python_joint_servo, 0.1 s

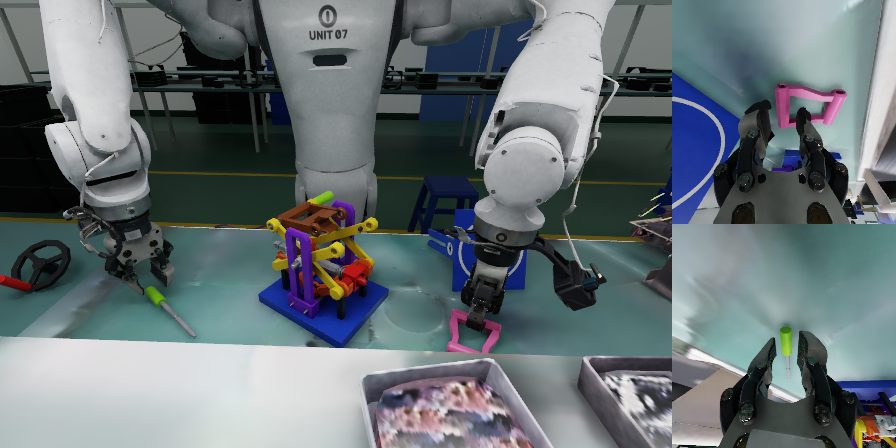R joints -145 70 97 -91 -154 14 -27, 408 -307 27, -3 -3 -100, -76 65 0, 29. L joints -14 -64 47 -70 -120 49 2, 475 239 26, 0 0 -100, 88 -48 0, 32. Camera 844 18 394, -87 0 -49, 0 100 0
right.servo_j([-2.523, 1.225, 1.692, -1.587, -2.685, 0.242, -0.477])
right.gripper.move(0.029)
left.servo_j([-0.244, -1.121, 0.819, -1.230, -2.094, 0.854, 0.041])
left.gripper.move(0.032)

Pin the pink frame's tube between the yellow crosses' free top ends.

right.servo_j([-2.544, 1.229, 1.696, -1.574, -2.689, 0.235, -0.467])
left.servo_j([-0.264, -1.172, 0.910, -1.215, -2.134, 0.802, -0.002])
left.gripper.move(0.033)
